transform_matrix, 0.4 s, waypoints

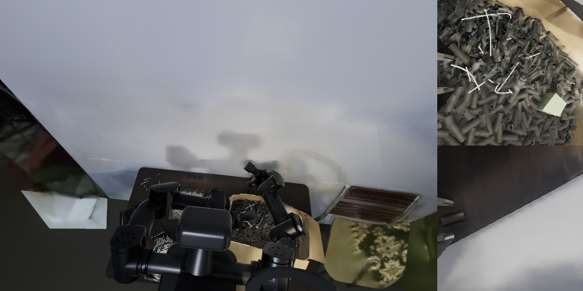R 569 -214 56, 30 35 -89, 88 -46 11, 33. L 285 -168 116, 20 -46 -86, -97 -21 -11, 31. Camera -82 -44 1357, 57 4 -82, 11 -99 3
right matrix: 0.373 0.880 0.295 0.569 0.815 -0.462 0.349 -0.214 0.443 0.111 -0.889 0.056; gripper: 0.033
left matrix: 0.133 -0.971 0.197 0.285 -0.861 -0.211 -0.463 -0.168 0.491 -0.109 -0.864 0.116; gripper: 0.031

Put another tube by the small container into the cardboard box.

right matrix: 0.372 0.880 0.295 0.579 0.815 -0.462 0.349 -0.199 0.443 0.111 -0.890 0.023; gripper: 0.032
left matrix: 0.133 -0.971 0.197 0.285 -0.861 -0.212 -0.463 -0.168 0.492 -0.108 -0.864 0.116; gripper: 0.000
